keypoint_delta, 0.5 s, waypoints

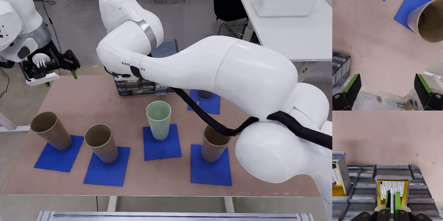R -150 537 580, -6 98 21, -99 -4 -10, 8. L -366 470 485, -4 99 9, -92 0 -39, 83. Camera 717, -2 80 60, 100 2 0

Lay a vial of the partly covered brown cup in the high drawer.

R501519501511501501482498498 L500500500504500502496500498
